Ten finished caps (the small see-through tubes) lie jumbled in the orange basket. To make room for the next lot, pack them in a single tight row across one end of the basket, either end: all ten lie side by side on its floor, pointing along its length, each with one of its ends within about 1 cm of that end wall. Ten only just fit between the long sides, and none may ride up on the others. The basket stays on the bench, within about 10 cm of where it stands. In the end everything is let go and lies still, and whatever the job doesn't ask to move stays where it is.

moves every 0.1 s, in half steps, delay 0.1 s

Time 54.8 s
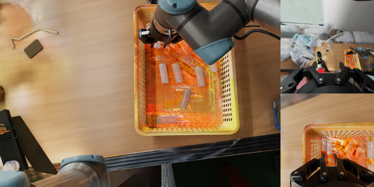C578 R484715323478598499598522503034 L377550242496588547599496516087

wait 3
R500500496
R501502489501492498500
R502502476501482498500
R504502459500468496500
R507504442500456496500
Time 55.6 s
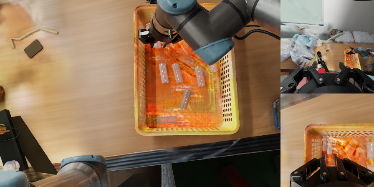C578 R484715322478598499597522506034 L377550242496588547599496516087

R509504425500442496500
R511504410498432495500
R515504399498422495500
R518504389498414495500
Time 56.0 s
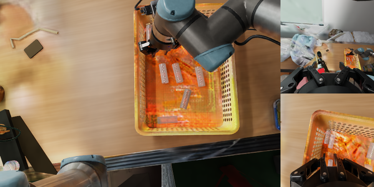C578 R485715314481598494594520527034 L377550242496588547599496516087

R523504380497406496500
R525502375495402497500
R527502371494398499500
R531500369493396501500
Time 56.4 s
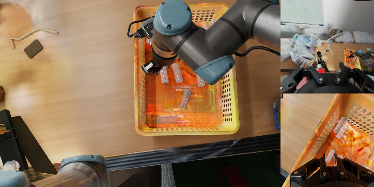C578 R487715300486598487578518560034 L377550242496588547599496516087

R535500371492398502500
R537500374491400504500
R537498379488404505500
R537498388488410505500
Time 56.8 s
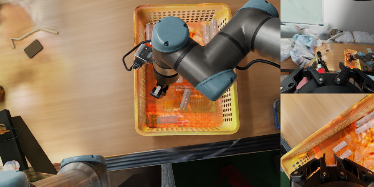C578 R491715285493598480546521586034 L377550242496588547599496516087

R536498397487416507500
R534498409490426506500
R530498421490436506500
R526498437491450504500
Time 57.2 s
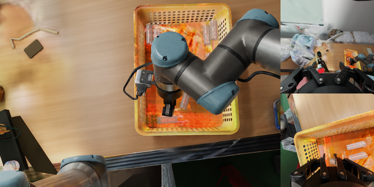C578 R495715273499596474512526596034 L377550242496588547599496516087

R519498453494464503500
R513500468495476502500
R509500480497486501500
R504502489497492501500
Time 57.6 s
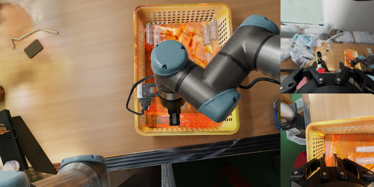C578 R497714267502596471495529596034 L377550242496588547599496516087

R504502493
R503502495
R502502496
hold
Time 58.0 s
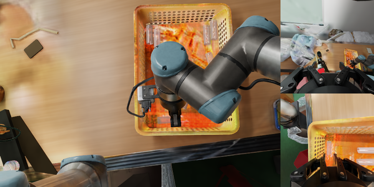C578 R498714266502595470493530595034 L377550242496588547599496516087

hold
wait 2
R499512497500502500495
R500524496500504500495
R498526495502504501495
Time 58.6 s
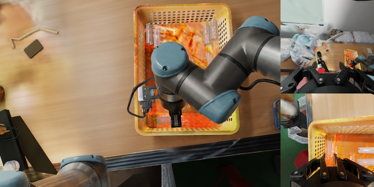C578 R498715266502595470493530595034 L377550242496588547599496516087

R499536493
R500538491
R500534491
R500530491
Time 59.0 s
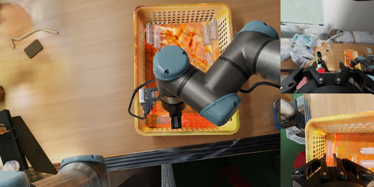C578 R498718265502596471494530595029 L377550242496588547599496516087

R499528493
R498522495500500500471
R499516497498500499471
R499510497498500499471
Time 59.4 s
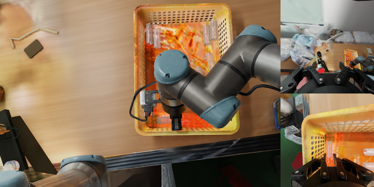C578 R498721264501596471494529595029 L377550242496588547599496516087

R498506499
R500504500500500500478
R500504500501500498480
R500492504500500500480
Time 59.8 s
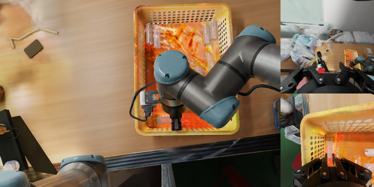C578 R498722264502595470494530595020 L377550242496588547599496516087

R499480506500500500480
R499468511
R499458515
R498456517
R498456512
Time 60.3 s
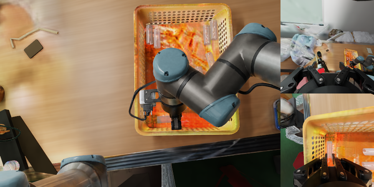C578 R498719264502595470494530595020 L377550242496588547599496516087

R500454509
R499464506
R500474504
R500484504
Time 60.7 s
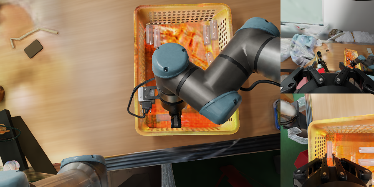C578 R498715265502595470494530595021 L377550242496588547599496516087

R500490504
R498494504
R498496504
R498496504
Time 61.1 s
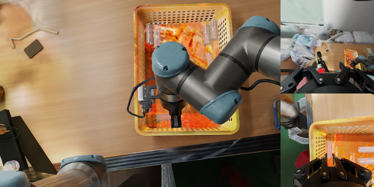C578 R498713265502595470494530595021 L377550242496588547599496516087

hold
hold
hold
hold
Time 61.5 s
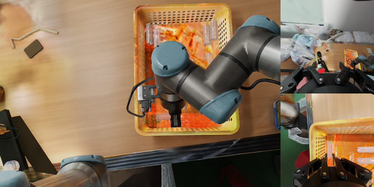C578 R498713266502595470494530595021 L377550242496588547599496516087

hold
R500502500501502498490
R499502506502506496490
R496502516503514495490
R492502527506524494490
R489504540508536490490
R486506554508546489490
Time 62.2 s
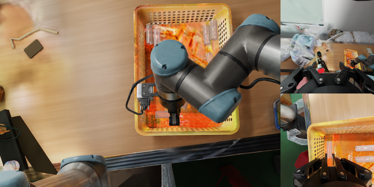C578 R497713268502596472499528596021 L377550242496588547599496516087

R484506567512556486490
R481506576513564484490
R481506585514572483490
R478506593516578484490
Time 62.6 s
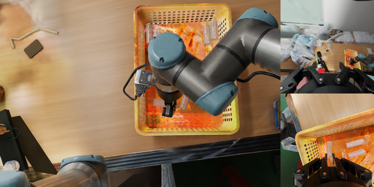C578 R495713275501597476522523595021 L377550242496588547599496516087

R480506599516584484490
R480504603518588485490
R481504606517592486490
R482504607518592487490
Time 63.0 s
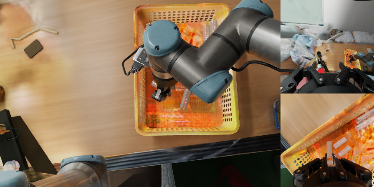C578 R493713286501598482554515583021 L377550242496588547599496516087

R484504608517592489490
R485504606516592491490
R487504602516590493490
R490504597515586494490
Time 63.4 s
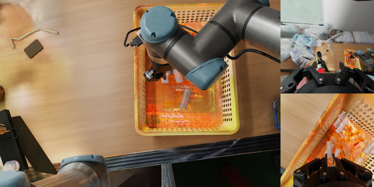C578 R491713299500599489582506557021 L377550242496588547599496516087

R491502591515580494490
R493502583514572496490
R494502574511564497490
R495502563510554499490
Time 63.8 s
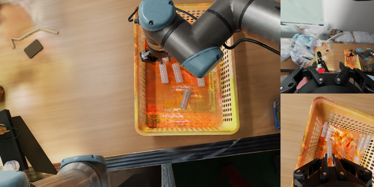C578 R490713310500600496596501526021 L377550242496588547599496516087

R497504551507544499490
R499504536505532498490
R499504522503520499490
R499504513503512499490
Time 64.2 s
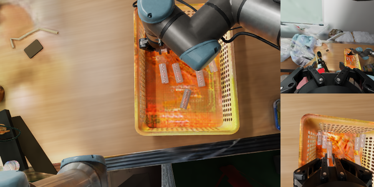C578 R489713317500600499600500507021 L377550242496588547599496516087

R499504506500506500490
R500504504
R499504502
hold
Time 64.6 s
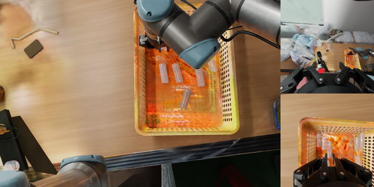C578 R489713318500600500600500503021 L377550242496588547599496516087

hold
hold
hold
hold
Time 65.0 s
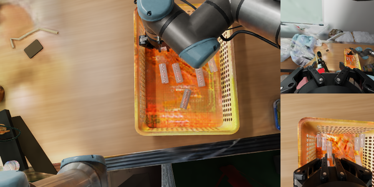C578 R489714318500600499600500503021 L377550242496588547599496516087

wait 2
R503512499
R503524499
R503528499
R502536501
R502540501
R500536500
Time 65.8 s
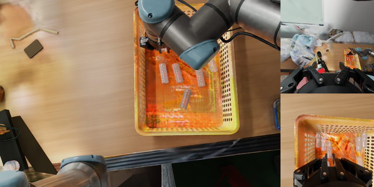C578 R489716318500600499600500503021 L377550242496588547599496516087

R501532503
R501528503
R498520512
R496514520
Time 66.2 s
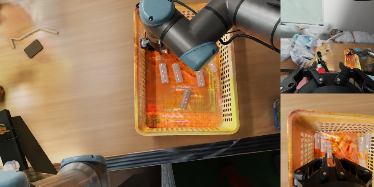C578 R489720318500600499600500503021 L377550242496588547599496516087

R494510527
R493504530
R495502525
R497502519500500500514
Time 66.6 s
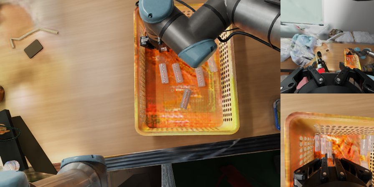C578 R489722321500600499600500503021 L377550242496588547599496516087

R497502514500500500514
R498502508500500500514
R499502506500500500514
R499494502500500500514
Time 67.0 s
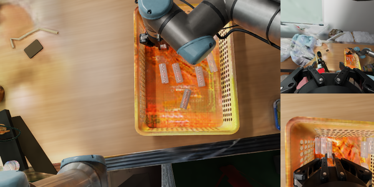C578 R488722323500600499600500503027 L377550242496588547599496516087

R501488498
R501476498
R501464498
R498454499
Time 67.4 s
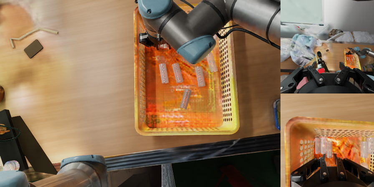C578 R489721323500600499600500503034 L377550242496588547599496516087

R497452501
R497462501
R497474501
R500482500
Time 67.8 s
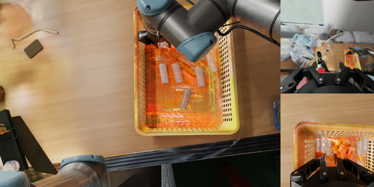C578 R489717323500600499600500503034 L377550242496588547599496516087

R500488500
R500492500
R498494499
R498496499
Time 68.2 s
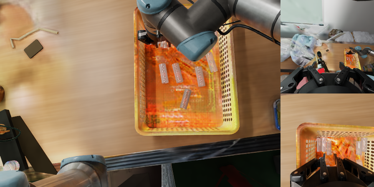C578 R489715323500600499600500503034 L377550242496588547599496516087

hold
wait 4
R506500485500498500500
R521502441500490500500
R544504387500478500500
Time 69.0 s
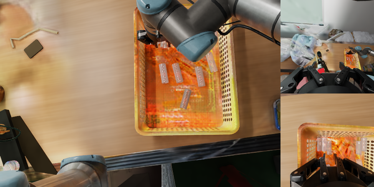C578 R489715322500600499600500503034 L377550242496588547599496516087

R566506338500468500500
R581510316502464501500
R576510336502468501500
R558508381500476500500
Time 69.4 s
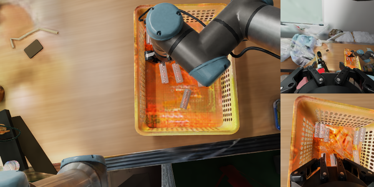C578 R495715306500600500599500514034 L377550242496588547599496516087

R538506427500486500500
R521504461501492498500
R511502483
R506502494
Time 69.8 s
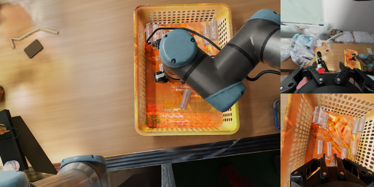C578 R500716294500600500598500522034 L377550242496588547599496516087

hold
hold
hold
hold
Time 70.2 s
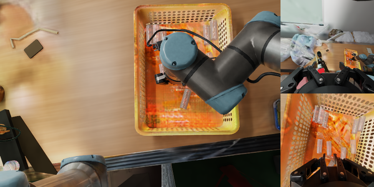C578 R501716294500600500597500522034 L377550242496588547599496516087

hold
R500508500499498502500
R500518500499496502500
R500526500
R500534500
R500536500
R500530500
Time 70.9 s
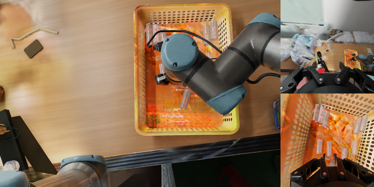C578 R501718294500600500597500524034 L377550242496588547599496516087

R500526500
R502524501
R502520501498500499466
R503516499498500499466
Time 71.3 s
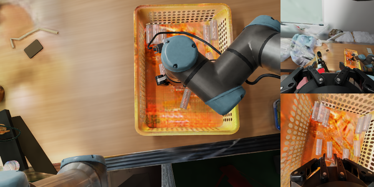C578 R501721294500600500597500524034 L377550242496588547599496516087

R501512498498500499466
R501508498
R500506500500500500473
R500506500500500500479
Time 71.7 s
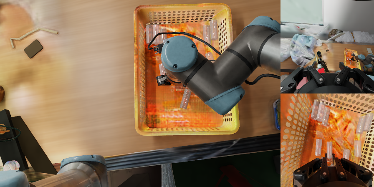C578 R501723294500600500597500525022 L377550242496588547599496516087

R501494498500500500479
R501482498500500500479
R501470498
R501458498
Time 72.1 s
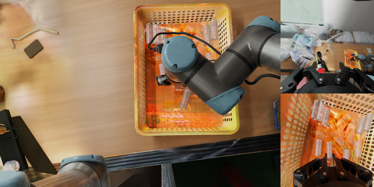C578 R501722294500600500597500525022 L377550242496588547599496516087

R500454500
R499464502
R499474502
R499484502
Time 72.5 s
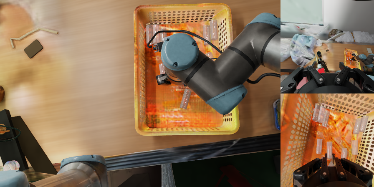C578 R501718294500600500597500525022 L377550242496588547599496516087

R499490502
R499492502
R499494502
R500496500
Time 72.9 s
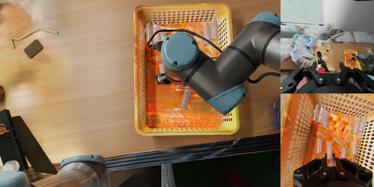C578 R501717294500600500597500525022 L377550242496588547599496516087

hold
hold
hold
hold
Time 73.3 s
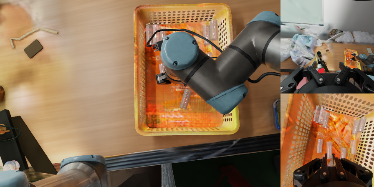C578 R501716294500600500597500525022 L377550242496588547599496516087

hold
R490500531500508500490
R470498596500526500490
R456496663498542499490
R456498679498546499490
R467500644498538499490
R479502596500524500490
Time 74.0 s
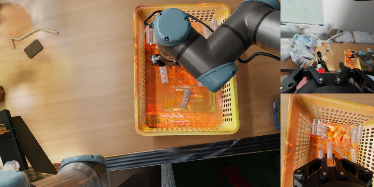C578 R497715309500600500599500511022 L377550242496588547599496516087

R489502553500514500490
R494504527500506500490
R498504512
R499504506
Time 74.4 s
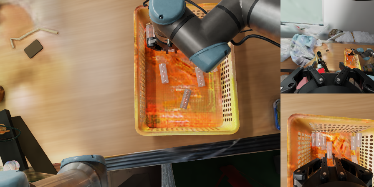C578 R495715318500600500600500504022 L377550242496588547599496516087

hold
hold
hold
hold
